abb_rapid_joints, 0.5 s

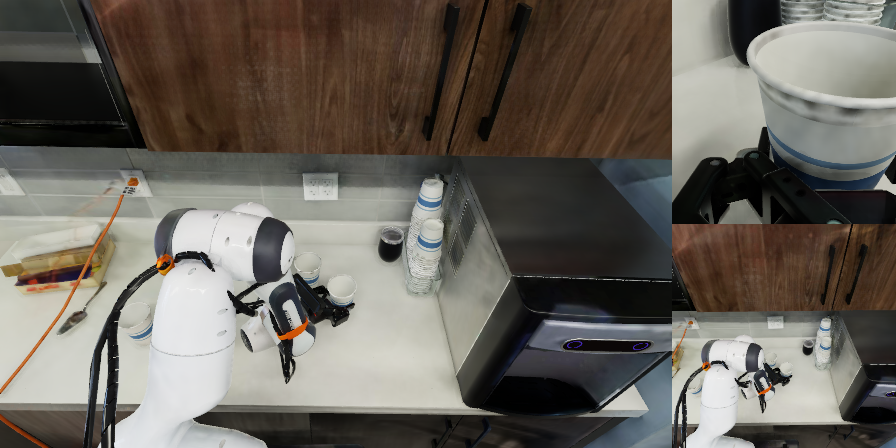R joints -8 37 -3 -135 -137 112 -5, 532 -260 54, 58 -77 -26, -80 -61 0, 73. Camera -150 -208 1004, 73 -2 -68, -1 -100 2
MoveAbsJ [-8.4,37.0,-3.0,-134.7,-137.0,111.9,-5.3], vmax, fine, tool0;
g_MoveTo 73.4;

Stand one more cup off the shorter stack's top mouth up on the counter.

MoveAbsJ [-8.6,39.7,-2.7,-133.3,-137.1,110.9,-4.0], vmax, fine, tool0;
g_MoveTo 73.0;
